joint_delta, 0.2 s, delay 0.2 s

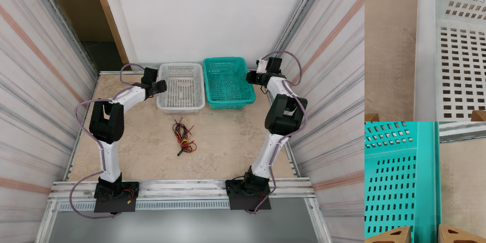R joints -15 125 101 -20 -20 -1, 582 -402 132, 74 16 -65, 1 -97 -23, 14. L joints -19 121 91 -13 -5 -23, 548 129 106, 71 -15 -69, 0 -98 22, 54. Camera -114 -1 851, 49 0 -87, -2 -100 -1

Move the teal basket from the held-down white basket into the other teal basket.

R498507505484486502513 L503502486525513494501
